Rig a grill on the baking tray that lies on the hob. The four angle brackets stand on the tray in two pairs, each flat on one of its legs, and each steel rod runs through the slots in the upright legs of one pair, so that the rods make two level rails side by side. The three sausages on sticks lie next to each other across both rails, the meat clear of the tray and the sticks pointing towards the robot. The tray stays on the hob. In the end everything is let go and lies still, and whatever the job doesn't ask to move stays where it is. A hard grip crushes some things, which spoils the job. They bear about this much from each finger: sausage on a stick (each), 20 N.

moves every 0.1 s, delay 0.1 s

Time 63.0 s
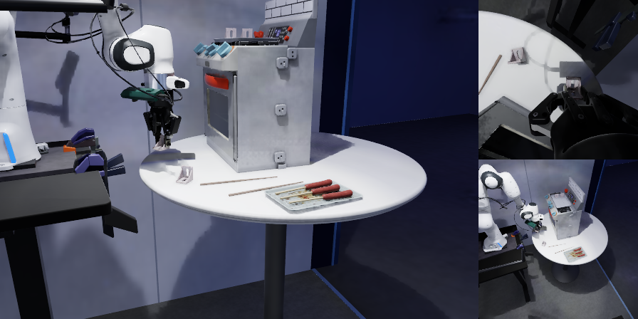C518 R441576531498600500416498554036e386419499

R493427498501486501490
R496421500501484502490
R501414502501484501490
R506410504502484501490
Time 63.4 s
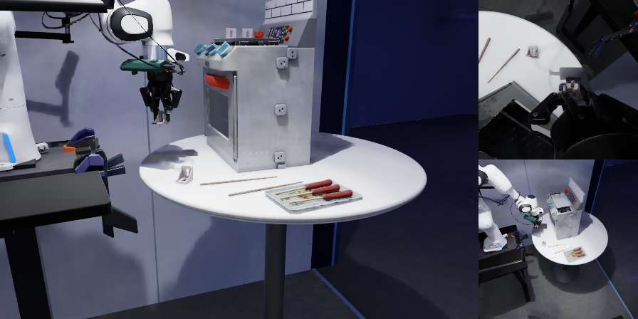C518 R441557530498600500408498540036e370412489

R511410506502483501490
R514411507503483501490
R520415508503483502490
R524417510503484502490
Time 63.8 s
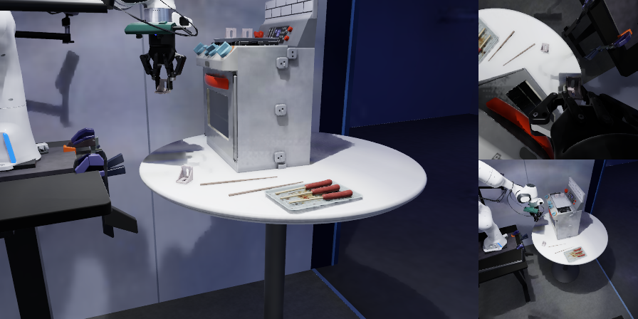C518 R445533530498600500403498524036e355410482

R530421513502484502490
R535424515502484502490
R541429517502484502490
R547433519501484502490
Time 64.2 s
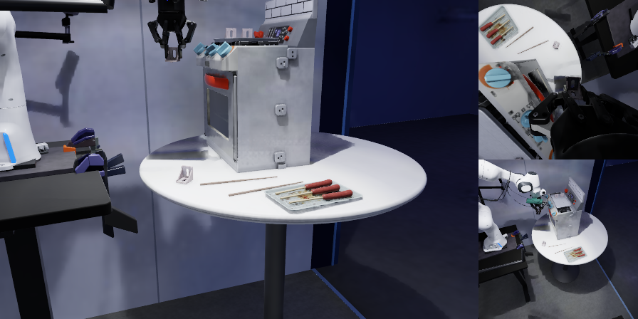C518 R454511532499600501400499508036e352410479

R555441522501484502490
R562448524500484502490
R562461525500485503490
R559471524499487503490
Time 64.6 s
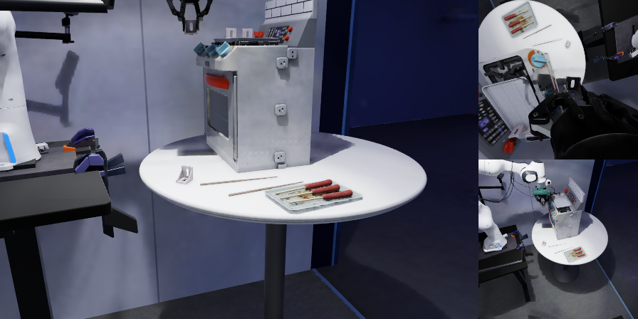C518 R470492535501600502400501490036e361410483

R556477524499488503490
R541484521500492503490
R541487521500492502490
R542489522500492502490
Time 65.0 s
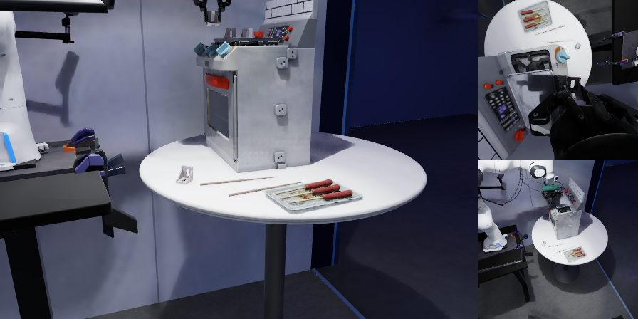C518 R482488538500600501402500482036e372412488

R547489523501491501490
R536491520501493502490
R535499520501493502490
R533505520501493502490
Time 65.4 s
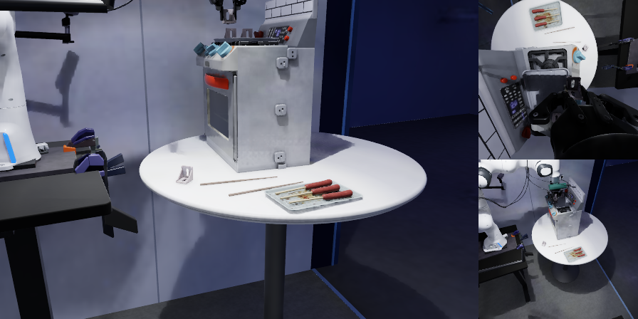C518 R494488540501600500403501474036e383416493

R528505519502494502490
R521510517502495502490
R514511515502497502490
R508509514502497501490
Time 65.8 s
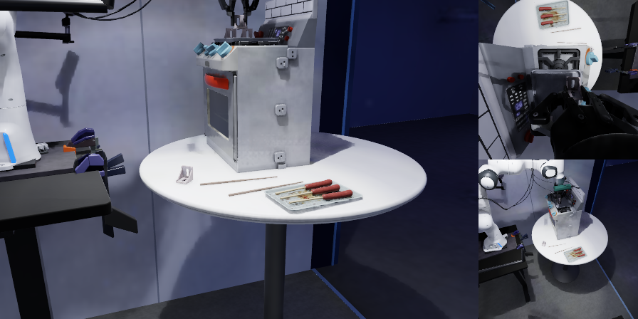C518 R501492542500600499405500469036e389419496

R506507514502498500490
R505505514503499500490
R505504513503499499490
R504505513503499499490
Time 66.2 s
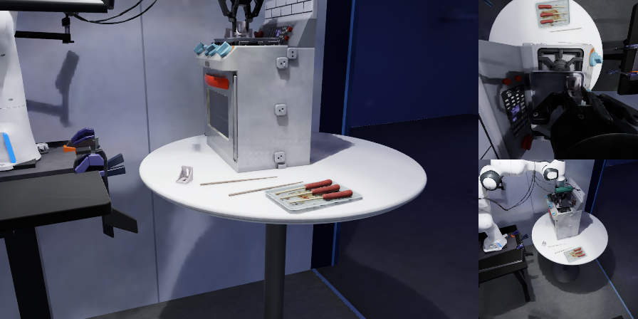C518 R501496542499600499405498468036e391421497

R503506513503500499490
R502505512503500499490
R501504512503500499490
R501504512503500499490
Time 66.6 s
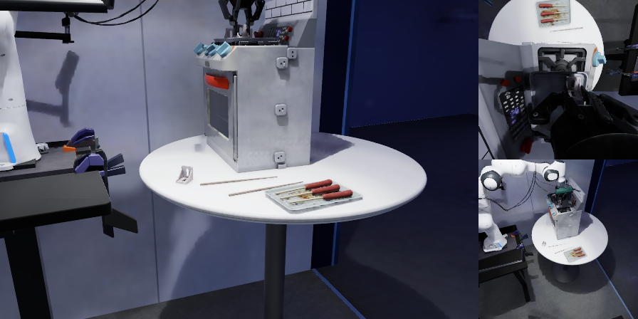C518 R502498542499600499405498468036e392421497

R501502512503500499490
R501500512503500499490
R501499512503500499490
R500498512503500499490
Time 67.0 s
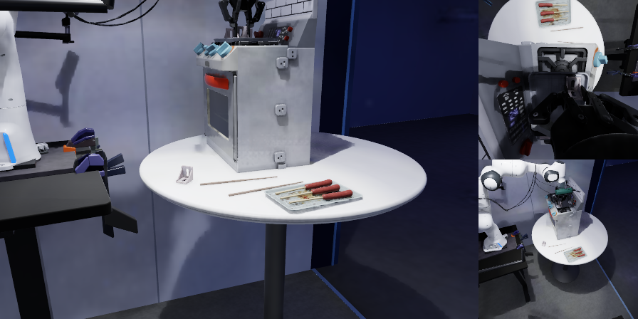C518 R502499543499600499405499468036e392421498

R500499511
R499499508
R499499505
hold
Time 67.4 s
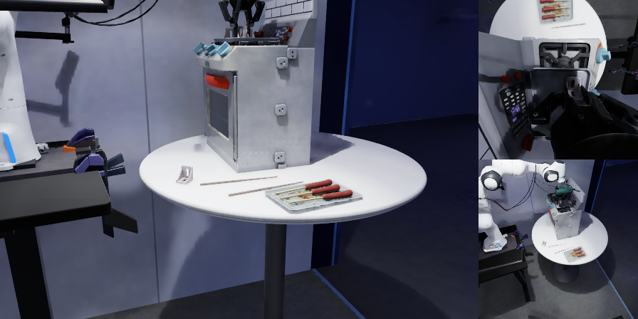C518 R502499545500600501405500468036e392421498

hold
hold
R500500499500500500514
R500500500500500500512
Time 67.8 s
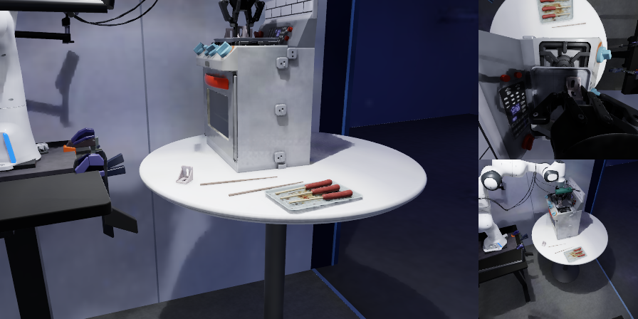C518 R502499545500600501405500468036e392421498

R500500500500500500512
hold
hold
hold
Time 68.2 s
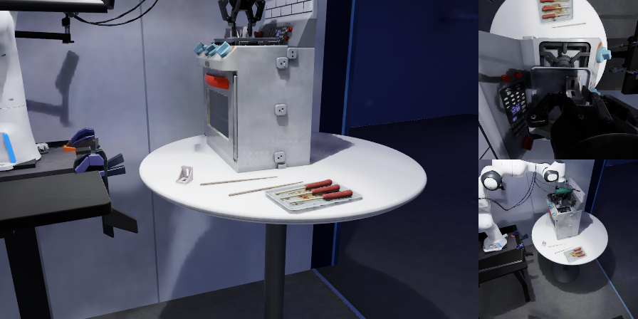C518 R502499545500600501405500468048e391421498

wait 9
R500483500
R500466500
R489459492501502500500
R475458484501505501500
R466464478501507501500
R457477472501509501500
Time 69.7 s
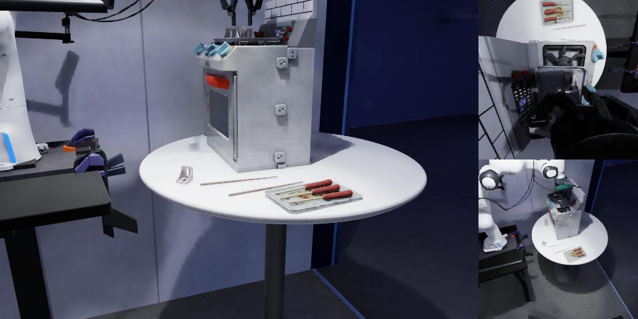C518 R502490544502600503405503469048e389419496

R451489469501510502500
R446498466501511502500
R457501474500509501500
R459506474501509500507
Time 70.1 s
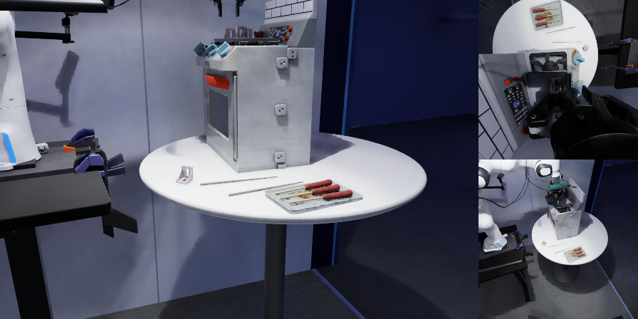C518 R490485535500600504403501477048e378414490

R460510473500509499507
R458514469500510499500
R466511474500509498500
R467515472500509498500
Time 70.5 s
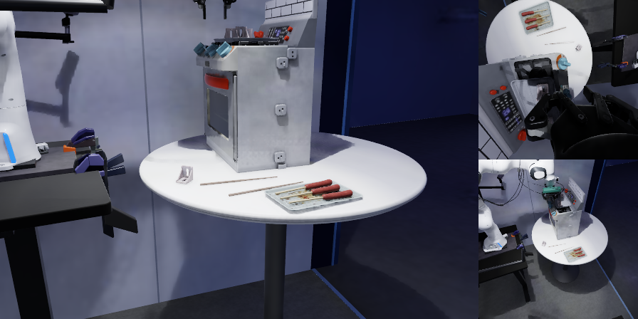C518 R481489529500600505401501483055e368411485

R467519471499509498500
R465524468499510498500
R472519473499508498500
R474522473498508498500
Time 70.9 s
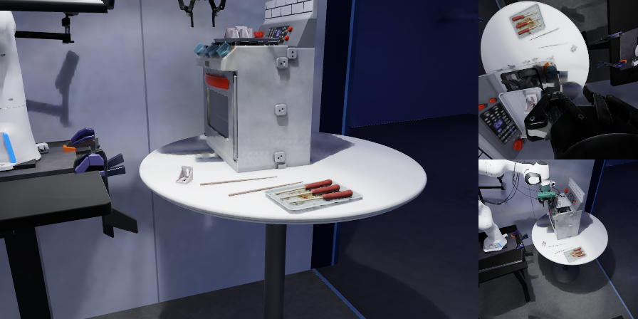C518 R473495523500600507400501490055e361410480

R475525473498509498500
R474531471498510498500
R479524476498508498500
R481527476498508498500
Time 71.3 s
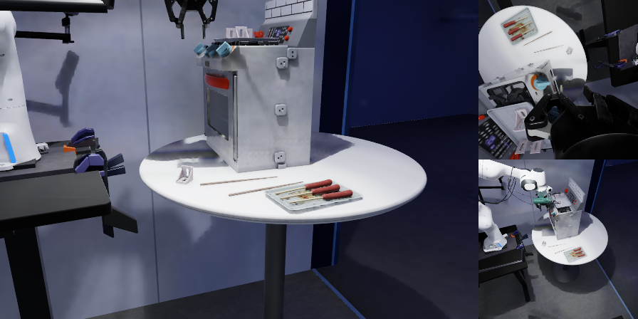C518 R468504517501600507400501497055e356410477

R482529476498508498500
R482535474497509498500
R485528478497507498500
R487530480497507498500
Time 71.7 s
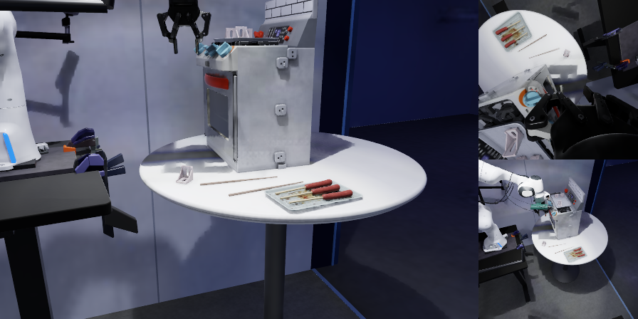C518 R464513511501600507400501503055e353410476

R489532481497508499500
R489538479497509499500
R491530481497507499500
R494533482497507499500
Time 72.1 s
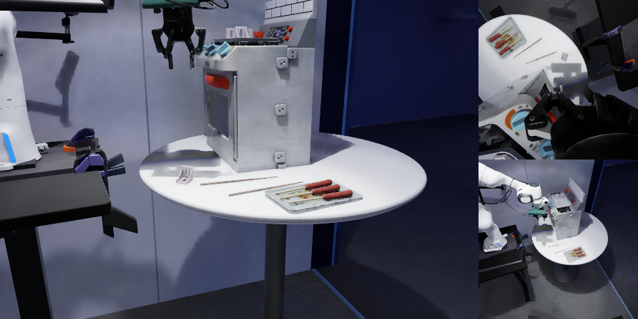C518 R461523507502600507400501510055e354410476

R497537483497508499500
R498543482497509500500
R498535485497507500500
R499538486497507501500
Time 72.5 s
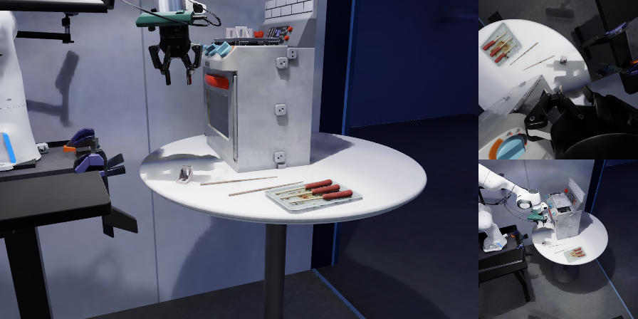C518 R459534504503600507401502516055e357410477

R501539487497507501500
R502545487497508501500
R502536489497507501500
R502539491498508501500
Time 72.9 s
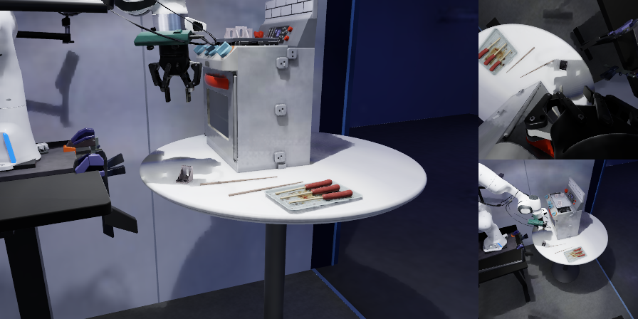C518 R459545501502600505402501521055e364410480

R503541492498508501500
R504546491498509501500
R503537492498507501500
R504540493498507501500
